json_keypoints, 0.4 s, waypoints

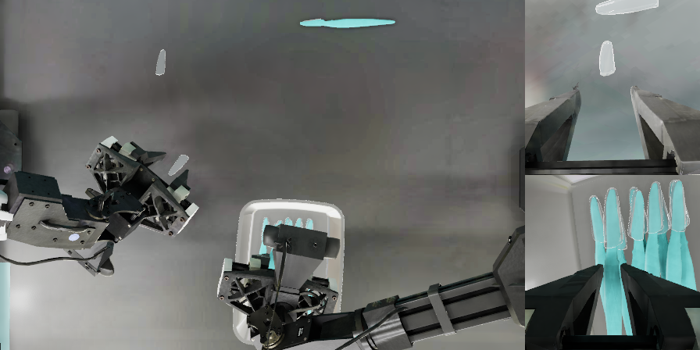R -124 -9 56, 36 6 -93, -19 -97 -13, 9. L 9 143 45, 32 -26 -91, 63 78 0, 36. Camera -12 -9 870, 1 2 -100, 1 -100 -2
{"right": {"points": [-167.5, -15.7, 168.0, -121.0, 5.2, 58.4, -126.4, -22.9, 54.6]}, "left": {"points": [-29.5, 174.1, 154.4, 26.1, 165.2, 44.8, -9.1, 121.3, 44.9]}}

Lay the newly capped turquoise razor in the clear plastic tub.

{"right": {"points": [-165.9, -16.2, 147.9, -118.4, -1.1, 38.3, -122.1, -20.6, 35.8]}, "left": {"points": [-29.6, 173.8, 154.6, 26.2, 165.3, 45.0, -9.4, 120.8, 45.1]}}
